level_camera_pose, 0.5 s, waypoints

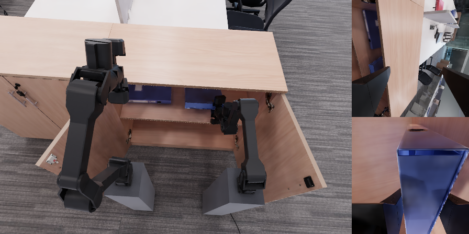R 245 1015 653, -27 40 88, -2 91 -42, 33. L -158 492 454, 9 55 83, 1 -84 55, 78. Camera 1152, 2 88 48, 100 -2 0
R561754413473540588498591458033 L461623363509555583501416555078

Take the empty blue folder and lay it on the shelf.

R561755415473539588498591459000 L461624364509556583501417556080
